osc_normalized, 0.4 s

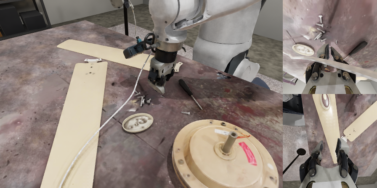R 349 -253 201, 7 41 -91, 97 16 15, 41. L 482 75 46, 3 -10 -99, -100 -3 -3, 4. Camera 806 355 384, -51 -57 -65, -74 67 0

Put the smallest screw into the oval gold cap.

[0.000, 0.000, 0.000, 0.000, 0.000, 0.000, 0.34, 0.306, 0.084, -0.009, -0.018, -0.092, 0.101, 1.00]
